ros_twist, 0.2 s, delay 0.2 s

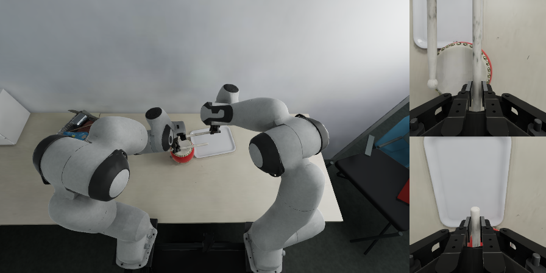R 520 -39 163, -5 20 -98, -97 -25 0, 13. L 402 140 161, 5 -20 -98, -97 -26 0, 13. Camera -126 -7 1170, 51 1 -86, 4 -100 2

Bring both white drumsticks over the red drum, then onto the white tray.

right_twist: {linear: {x: 0.071, y: -0.083, z: -0.008}, angular: {x: 0.00, y: 0.00, z: 0.00}}
right_gripper: {position: 0.000}
left_twist: {linear: {x: 0.073, y: -0.123, z: -0.008}, angular: {x: 0.00, y: 0.00, z: 0.00}}
left_gripper: {position: 0.000}
